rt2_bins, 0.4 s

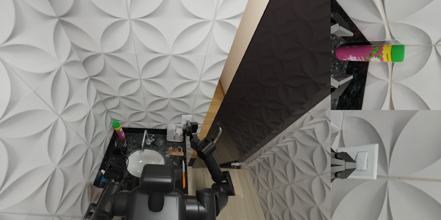R 583 -196 286, 97 14 -22, 14 -99 0, 0. L 454 379 136, 93 34 -13, 34 -94 1, 78. Camera -55 -49 1187, 65 4 -76, 6 -100 -1

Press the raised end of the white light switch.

0 134 128 129 128 126 127 255 128 128 128 128 128 128 66
